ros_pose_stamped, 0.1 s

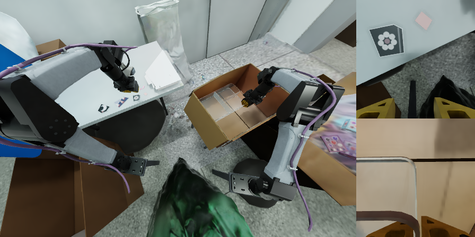R 467 -349 -51, -11 14 -98, -80 -59 1, 2. L 377 339 126, 18 2 -98, 13 -99 1, 27. Camera 57 11 559, 38 11 -92, 14 -99 -6
right_pose: {position: {x: 0.4667, y: -0.3494, z: -0.0512}, orientation: {x: -0.889, y: 0.449, z: 0.082, w: 0.036}}
right_gripper: {position: 0.0018}
left_pose: {position: {x: 0.3771, y: 0.3387, z: 0.1264}, orientation: {x: -0.994, y: -0.063, z: -0.093, w: 0.003}}
left_gripper: {position: 0.0273}

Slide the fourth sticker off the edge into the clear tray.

right_pose: {position: {x: 0.4632, y: -0.3476, z: -0.0211}, orientation: {x: -0.890, y: 0.447, z: 0.082, w: 0.037}}
right_gripper: {position: 0.0000}
left_pose: {position: {x: 0.4284, y: 0.3336, z: 0.0764}, orientation: {x: -0.992, y: -0.100, z: -0.076, w: 0.009}}
left_gripper: {position: 0.0131}
